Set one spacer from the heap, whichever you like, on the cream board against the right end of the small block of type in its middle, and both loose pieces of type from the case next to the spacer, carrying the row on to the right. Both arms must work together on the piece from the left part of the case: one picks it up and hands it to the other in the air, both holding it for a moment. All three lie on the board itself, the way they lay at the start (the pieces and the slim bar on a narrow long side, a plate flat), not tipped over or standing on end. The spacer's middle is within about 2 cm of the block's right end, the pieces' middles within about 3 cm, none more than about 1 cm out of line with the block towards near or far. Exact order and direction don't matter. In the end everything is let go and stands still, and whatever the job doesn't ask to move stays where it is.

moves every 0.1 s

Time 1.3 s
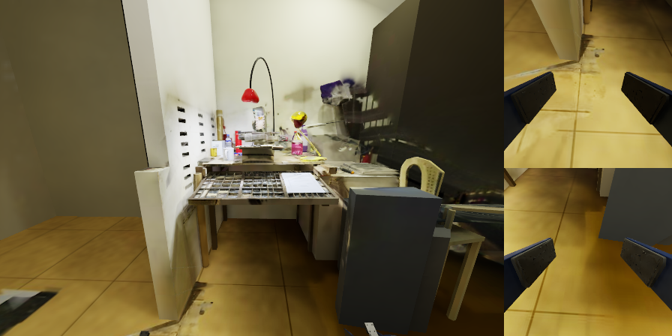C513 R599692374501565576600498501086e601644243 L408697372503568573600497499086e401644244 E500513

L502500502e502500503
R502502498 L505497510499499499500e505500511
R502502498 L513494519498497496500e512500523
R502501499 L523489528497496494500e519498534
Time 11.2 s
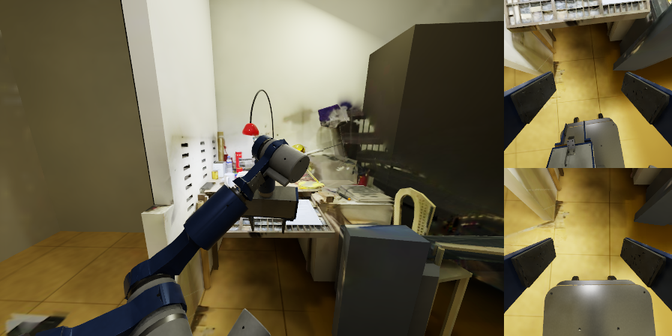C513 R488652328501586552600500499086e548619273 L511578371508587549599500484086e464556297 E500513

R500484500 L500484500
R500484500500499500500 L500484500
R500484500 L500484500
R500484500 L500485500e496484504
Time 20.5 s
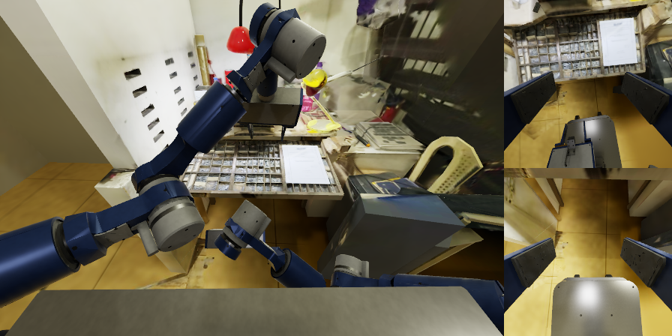C542 R487645326501585552600500499086e547613270 L510571368508587549599500483086e462550295 E500542

B519497501
B520497501
B520497500
B520497500
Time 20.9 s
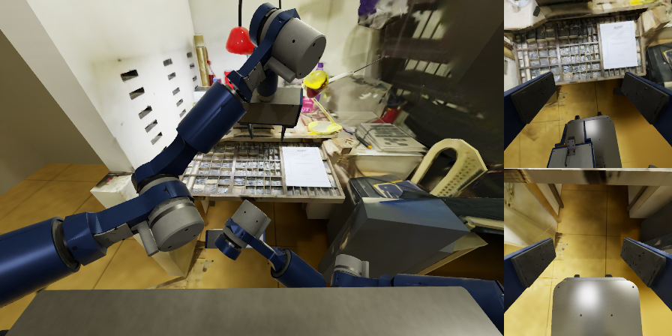C542 R489648330500585552600500499086e549615275 L512574372508587549599500484086e464552299 E500542

B519497501
B519497500
B519497500
B519497501
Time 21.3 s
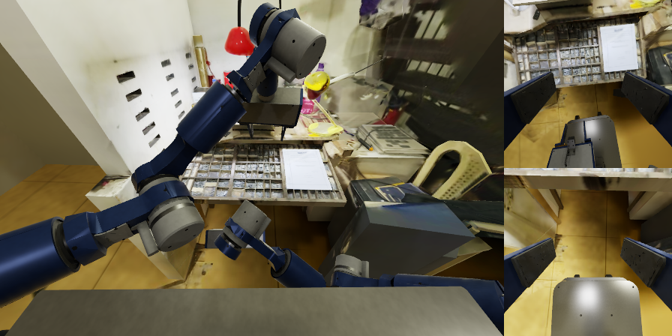C542 R487645326500585552600500499086e547613271 L510571369508587549599500484086e463550295 E500542

B519496501
B519496501
B519496500
B519497500
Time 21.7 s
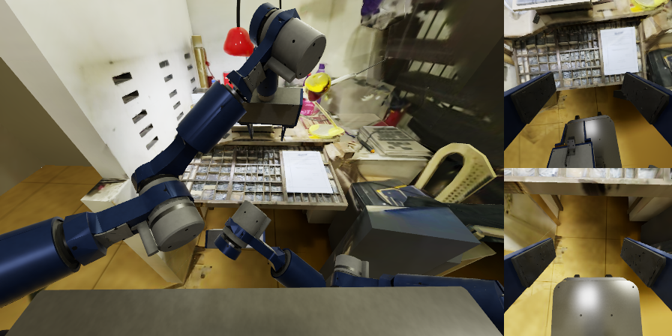C542 R488647325500585552600500500086e548615271 L510573368508587550599500485086e463552294 E500542

B520497500
B520497500
B520497501
B519497501
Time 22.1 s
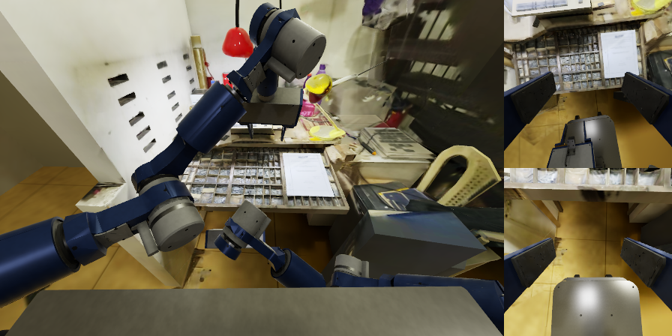C542 R488647324500585552600500499086e548615269 L511573367508587549599500484086e464552293 E500542

B519497500
B519497500
B519497501
B519497501
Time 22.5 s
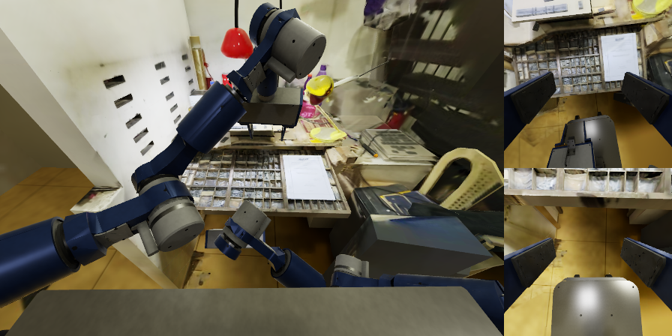C541 R487646327500585552600500500086e548613272 L510571369508587550599500484086e463550296 E500542

B519496500
B519496500
B520496501
B520497501
